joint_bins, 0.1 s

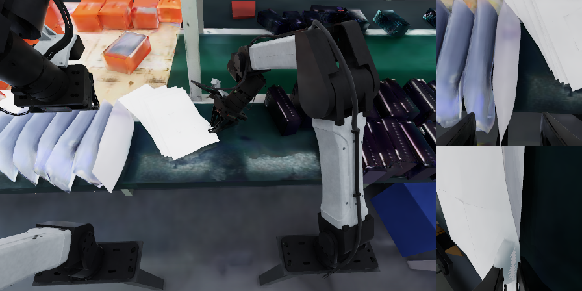R joints 20 129 94 -61 -43 -5, 336 -14 34, -30 61 -73, 27 -68 -68, 12. L joints -7 65 74 -75 -4 -8, 240 243 233, 42 2 -91, 5 -100 0, 49. Camera -83 -3 549, 57 -4 -82, -4 -100 2

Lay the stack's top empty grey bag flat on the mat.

128 128 127 129 128 129 0 128 128 128 128 128 128 130
